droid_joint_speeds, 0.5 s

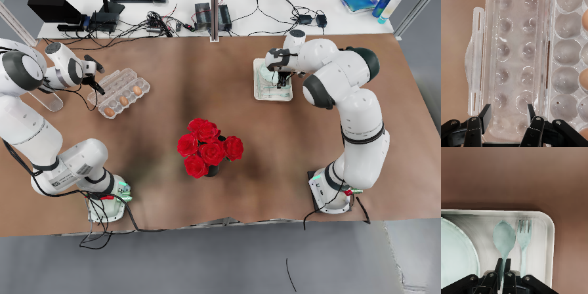R joints 57 35 -41 -117 33 137 89, 558 -357 49, -3 -1 -100, -100 8 3, 7. L joints 36 19 -23 -133 4 157 55, 543 641 70, 14 -8 -99, -66 -75 -3, 55. Camera -301 24 1160, 40 -3 -91, -4 -100 1

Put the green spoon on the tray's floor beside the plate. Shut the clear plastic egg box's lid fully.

[-0.05, 0.05, 0.06, 0.01, 0.04, 0.05, -0.03, 1.00, 0.16, 0.33, -0.11, 0.53, -0.27, -0.51, 0.23, 0.38]
